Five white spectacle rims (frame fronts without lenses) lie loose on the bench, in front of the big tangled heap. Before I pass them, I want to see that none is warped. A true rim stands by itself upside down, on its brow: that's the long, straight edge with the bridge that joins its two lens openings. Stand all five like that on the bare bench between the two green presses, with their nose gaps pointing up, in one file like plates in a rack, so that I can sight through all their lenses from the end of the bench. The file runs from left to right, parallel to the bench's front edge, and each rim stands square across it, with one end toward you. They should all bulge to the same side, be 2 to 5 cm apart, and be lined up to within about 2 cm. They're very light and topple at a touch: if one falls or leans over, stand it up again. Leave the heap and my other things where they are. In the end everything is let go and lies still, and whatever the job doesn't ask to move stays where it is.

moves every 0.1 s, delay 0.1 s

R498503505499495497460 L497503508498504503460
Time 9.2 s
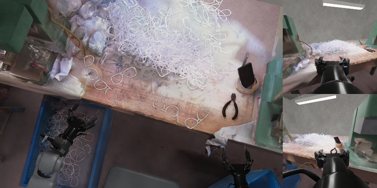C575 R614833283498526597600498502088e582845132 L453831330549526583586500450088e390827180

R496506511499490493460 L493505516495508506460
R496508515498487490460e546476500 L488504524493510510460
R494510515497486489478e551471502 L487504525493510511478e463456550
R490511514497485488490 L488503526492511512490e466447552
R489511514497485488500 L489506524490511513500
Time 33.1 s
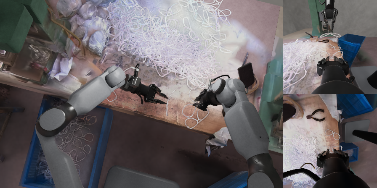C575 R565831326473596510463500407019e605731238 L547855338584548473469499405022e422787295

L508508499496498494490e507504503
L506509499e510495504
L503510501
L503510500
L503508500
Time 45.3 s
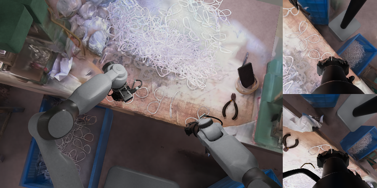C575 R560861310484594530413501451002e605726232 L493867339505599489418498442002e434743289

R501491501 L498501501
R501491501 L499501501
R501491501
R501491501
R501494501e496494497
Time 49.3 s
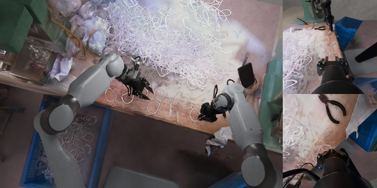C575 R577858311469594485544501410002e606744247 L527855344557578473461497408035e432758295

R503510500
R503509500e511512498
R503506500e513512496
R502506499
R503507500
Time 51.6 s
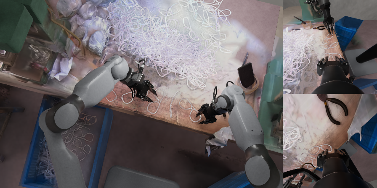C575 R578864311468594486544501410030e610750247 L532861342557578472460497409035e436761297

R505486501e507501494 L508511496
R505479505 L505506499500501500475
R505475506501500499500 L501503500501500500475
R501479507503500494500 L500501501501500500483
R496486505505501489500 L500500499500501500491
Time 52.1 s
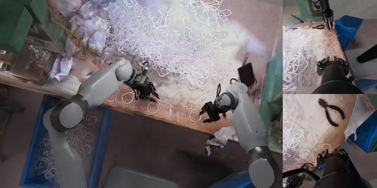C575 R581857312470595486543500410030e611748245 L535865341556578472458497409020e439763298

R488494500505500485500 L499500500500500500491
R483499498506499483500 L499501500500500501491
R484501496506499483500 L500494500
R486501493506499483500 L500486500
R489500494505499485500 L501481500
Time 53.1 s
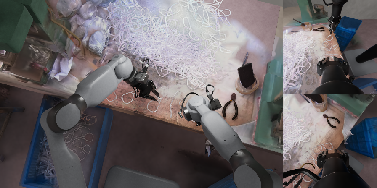C575 R574855312513599506540500408030e597731244 L535857341555578472458497409020e437758296

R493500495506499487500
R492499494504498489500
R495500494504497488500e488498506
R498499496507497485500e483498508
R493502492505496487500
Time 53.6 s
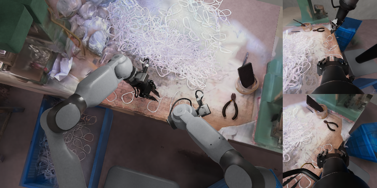C575 R574855311533593516540501408030e590728246 L535856341555578471458497409020e437758296

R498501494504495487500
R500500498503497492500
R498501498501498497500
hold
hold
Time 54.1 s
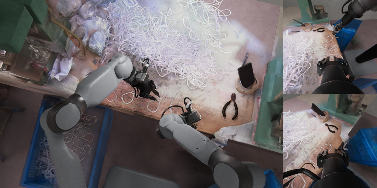C575 R574856309544587522544501410030e583727249 L535856341555578471458497409020e437758296

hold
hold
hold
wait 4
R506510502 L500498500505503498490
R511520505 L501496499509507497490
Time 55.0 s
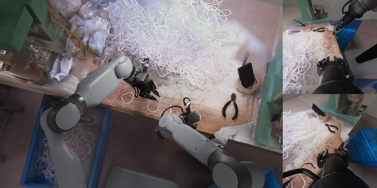C575 R574856309545586523545501411030e582727249 L535855341556578472457498410020e437758296

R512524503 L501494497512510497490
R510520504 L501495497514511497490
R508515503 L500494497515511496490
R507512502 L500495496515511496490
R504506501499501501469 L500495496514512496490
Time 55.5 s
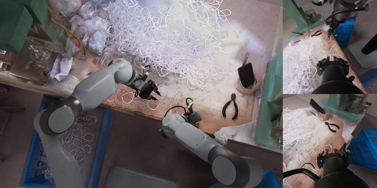C575 R578865311545586523545500411030e583732253 L536852340556581482443522421020e433753293

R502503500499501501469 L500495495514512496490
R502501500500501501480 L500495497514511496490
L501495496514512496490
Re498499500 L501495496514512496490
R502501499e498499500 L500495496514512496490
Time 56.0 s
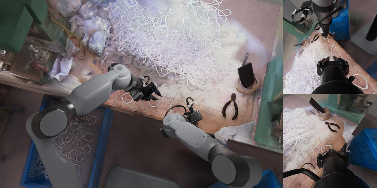C575 R579866312544587523545500411001e584733253 L537848339559580492431546444020e428749290

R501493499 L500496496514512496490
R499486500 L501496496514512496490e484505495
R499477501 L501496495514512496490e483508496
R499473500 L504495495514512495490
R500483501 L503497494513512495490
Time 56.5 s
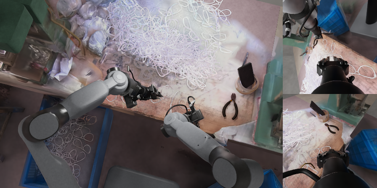C575 R579860311545587522545500411000e583729251 L537845338564577501425562475020e422750288

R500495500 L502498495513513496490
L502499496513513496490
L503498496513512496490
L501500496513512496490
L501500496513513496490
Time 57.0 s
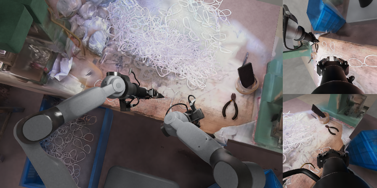C575 R579857312545587523545500411000e583727249 L538844337569572506428569510020e416753286

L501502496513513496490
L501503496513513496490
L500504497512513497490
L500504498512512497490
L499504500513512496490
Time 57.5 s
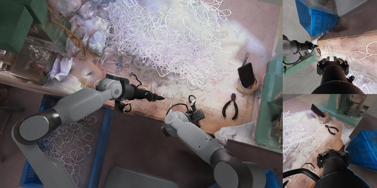C575 R579857311544587522545500410000e583727249 L538845336575566505439566544020e413758286

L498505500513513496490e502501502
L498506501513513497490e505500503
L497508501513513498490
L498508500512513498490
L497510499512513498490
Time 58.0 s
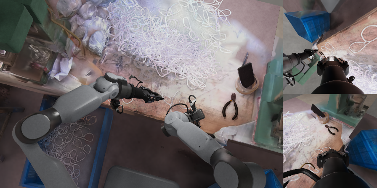C575 R579857311544587522545500410000e583727249 L537846336580560503457554572020e414759287

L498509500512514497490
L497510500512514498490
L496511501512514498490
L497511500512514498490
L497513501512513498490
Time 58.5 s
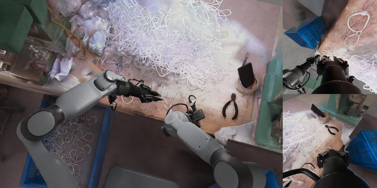C575 R579857311544587522545500410000e583727249 L536850336583555495481536591020e417762289

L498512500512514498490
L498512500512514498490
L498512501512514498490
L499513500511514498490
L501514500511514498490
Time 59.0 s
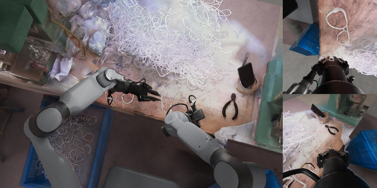C575 R579857311544587522545500410000e583727249 L535855337583553486507514599020e422766293

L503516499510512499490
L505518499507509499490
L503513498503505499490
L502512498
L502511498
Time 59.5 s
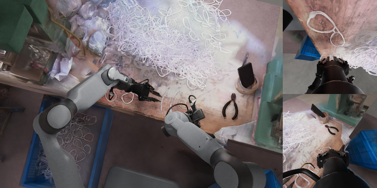C575 R579857311544587522545500410000e583727249 L536861337582553481523501597020e427770296

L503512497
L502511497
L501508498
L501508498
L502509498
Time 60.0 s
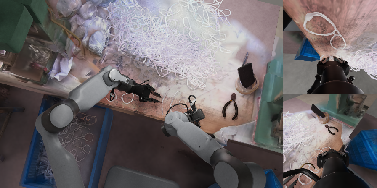C575 R579857311544587522545500410000e583727249 L537865337582553480523501597020e429772297

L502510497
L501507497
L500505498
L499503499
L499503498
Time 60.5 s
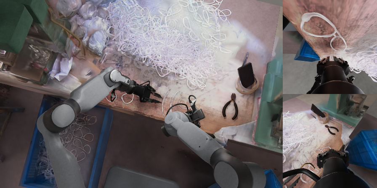C575 R579857311544587522545500410000e583727249 L538867337582553480523501597020e430774297

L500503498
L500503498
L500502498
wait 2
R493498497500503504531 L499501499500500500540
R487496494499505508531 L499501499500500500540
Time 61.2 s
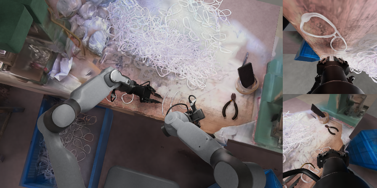C575 R579857311544587522545500410000e583727249 L538867337582553480523501597020e430774297

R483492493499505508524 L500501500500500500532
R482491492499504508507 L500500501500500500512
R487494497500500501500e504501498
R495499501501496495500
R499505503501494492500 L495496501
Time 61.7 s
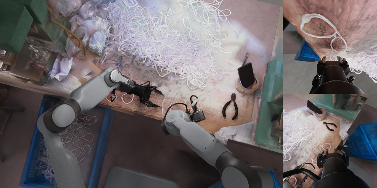C575 R572854308536591518538503408030e588726246 L537868337582553480523501597059e430774297

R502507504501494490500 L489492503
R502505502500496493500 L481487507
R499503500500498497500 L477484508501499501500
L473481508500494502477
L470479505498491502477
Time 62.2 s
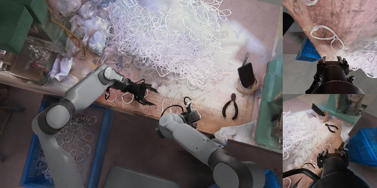C575 R573855309544587522544501410030e583727249 L531864338582554480523501597059e426772296

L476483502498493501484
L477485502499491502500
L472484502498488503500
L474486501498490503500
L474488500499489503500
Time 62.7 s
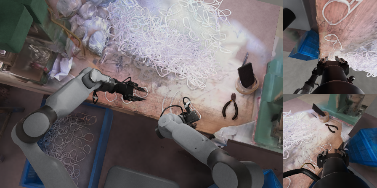C575 R573856309545587523544501410030e582727249 L516855340582557494504505600037e410763286

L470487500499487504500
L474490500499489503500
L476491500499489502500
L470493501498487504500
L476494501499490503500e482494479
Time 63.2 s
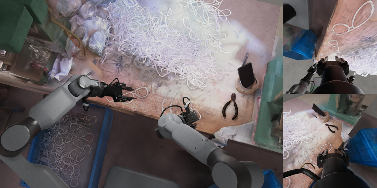C575 R573856309545587523545501410030e582727249 L502851341577563510482507598037e397759274

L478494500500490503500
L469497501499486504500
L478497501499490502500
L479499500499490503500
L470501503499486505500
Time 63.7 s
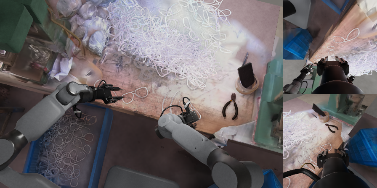C575 R573856309545587523545501410030e582727249 L490850342570568524462507592037e387760262

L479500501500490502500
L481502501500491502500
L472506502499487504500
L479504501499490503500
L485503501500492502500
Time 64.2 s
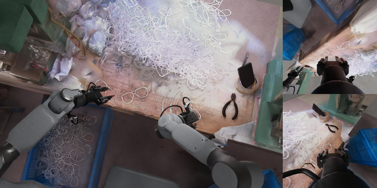C575 R573856309545587523545501410030e582727249 L477852344558573537443504582037e380765252

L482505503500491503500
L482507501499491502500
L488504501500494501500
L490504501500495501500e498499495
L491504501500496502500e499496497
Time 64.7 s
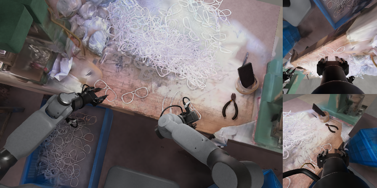C575 R573856309545587523545501410030e582727249 L469855345550575544432502573037e377770247

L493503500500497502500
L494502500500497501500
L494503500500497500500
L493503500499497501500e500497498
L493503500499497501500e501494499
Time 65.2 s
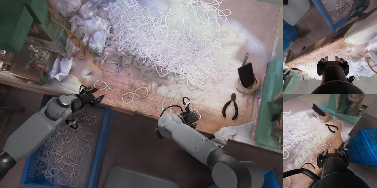C575 R573856309545587523545501410030e582727249 L465857346545576547428500569037e376770245

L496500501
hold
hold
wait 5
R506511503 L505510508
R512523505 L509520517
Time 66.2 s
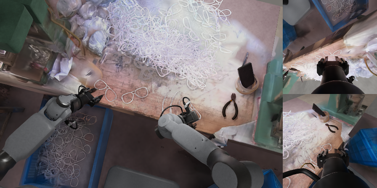C575 R573856310544587523545501411030e582727250 L464857347544576547426501568037e377768247

R515525504 L507525517
R513521504 L506524514
R510515504 L505517509
R509512503 L504513507
R506505502500500501469 L502507504501500500473
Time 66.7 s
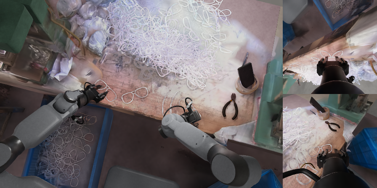C575 R577867312545586523545500411030e583733254 L469867353544576547427500568037e385760259

R505502501500500501469 L500503502501500500473
R504500500500501500481e498497499 L500500501500500500482
R504499500e497497499 L500500500500500500490
R502498500 L500500500500500500490
L499501500500500500490
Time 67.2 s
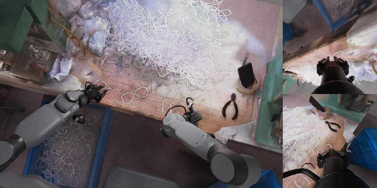C575 R579868312544587523546500411002e583734255 L469868354544576548427500568020e386760261

R501492500 L499494500
R501486500 L500486500
R500478500 L501476501
R500474499 L501472500
R501482500 L501482500
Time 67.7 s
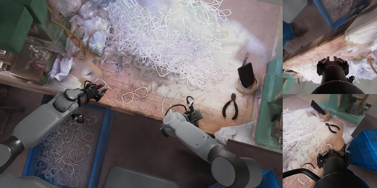C575 R579863312545586523546500411002e583731252 L469863354543577547427500568020e385759259

R501494500 L501494500
R501501498
R502501498
R502501499
R501500499
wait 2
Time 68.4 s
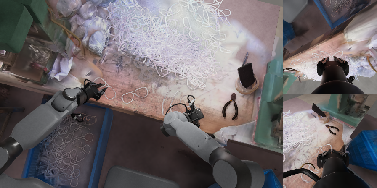C575 R579858312545586523546500411002e584728249 L469859354544576548427499568020e384759257

hold
R501496500499503505498
R502492499499506510498
R501487502500508514498
R497487502499508515498
R496489504498509516498
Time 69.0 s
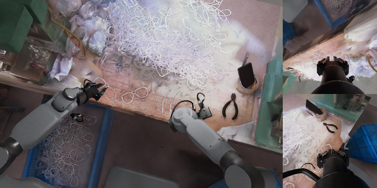C575 R578856311532593517537504407002e592728245 L469859354544576548427500568020e384759257

R493492504498508517498
R493495504498508517498
R492497502498508517498
R491498503497508517498
R491499502497508517498
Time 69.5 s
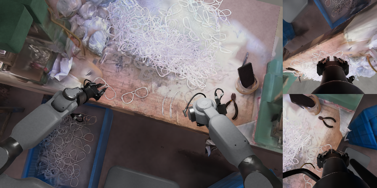C575 R573852312504599510521508403002e606733239 L469859354544576548427500568020e384759257

R491500503497508517498
R491501501497508517498
R491502502497508517498
R491502501497507517498
R491502501497507517498
